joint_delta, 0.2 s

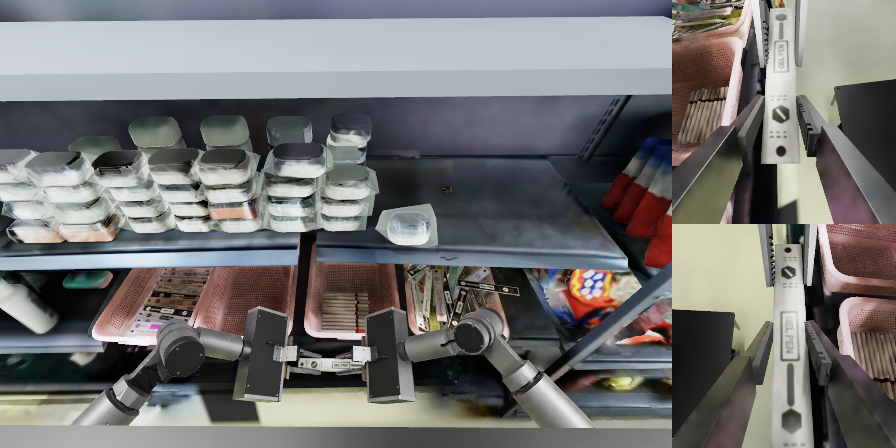R joints 121 -81 -128 -78 55 67 -63, 423 -7 160, 15 66 -74, 98 -1 18, 25. L joints -87 -88 129 -107 -30 68 59, 423 50 162, 13 -71 -69, -98 2 -20, 25. Torso joints 666. Base. Camera 141 0 871, 71 1 -70, 1 -100 0

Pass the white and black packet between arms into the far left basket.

R500500500500500500500517 L500500500500500500500490 B500500500
